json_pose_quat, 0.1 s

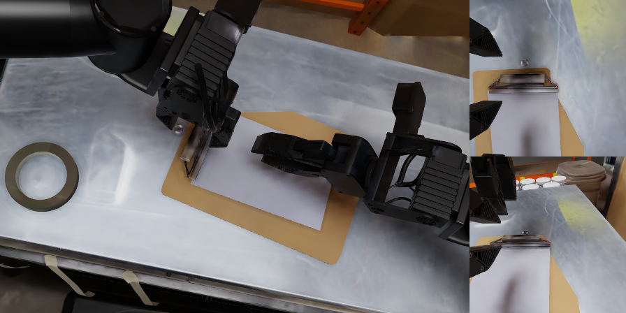R 375 -79 110, 16 75 -64, -13 -63 -77, 29. L 385 30 97, -2 -3 -100, -22 -97 3, 59. Camera 146 40 860, 27 -10 -96, 18 -97 15
{"right": {"position": [0.375, -0.079, 0.110], "rotation": [0.422, -0.901, 0.095, -0.044], "gripper": 0.029}, "left": {"position": [0.385, 0.030, 0.097], "rotation": [0.014, 0.994, -0.111, -0.007], "gripper": 0.059}}

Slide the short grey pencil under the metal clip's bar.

{"right": {"gripper": 0.030}, "left": {"position": [0.386, 0.031, 0.107], "rotation": [0.008, 0.994, -0.112, 0.001], "gripper": 0.060}}
